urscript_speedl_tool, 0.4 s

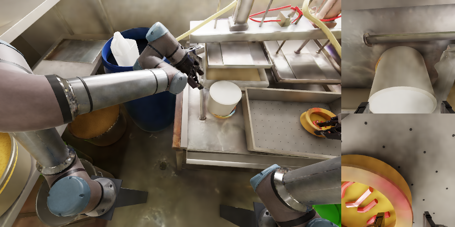R 668 663 280, -31 91 29, -69 -1 -73, 51. L 117 512 483, 64 76 -9, 14 0 99, 88. Camera 703, -6 86 51, 100 7 0

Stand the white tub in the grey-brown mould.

speedl(in_tool([-0.197, 0.037, -0.130, -0.11, -0.08, -0.18]), a=5) # right
rq_move(1) # right
speedl(in_tool([0.002, 0.002, 0.030, 0.00, 0.00, 0.00]), a=5) # left
rq_move(0) # left
